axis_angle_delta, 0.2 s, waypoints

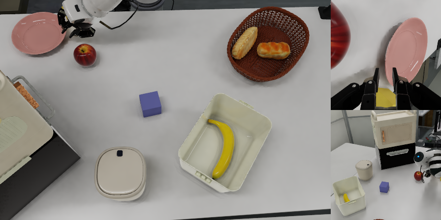R 396 -265 58, -11 -64 -76, -13 -75 65, 27. Camera 1068 88 858, -42 1 -91, -2 100 2

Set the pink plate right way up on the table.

position: -0.2 -1.9 -2.3; rotation: 0.97 -0.21 -0.10 0.9; gripper: 2.6
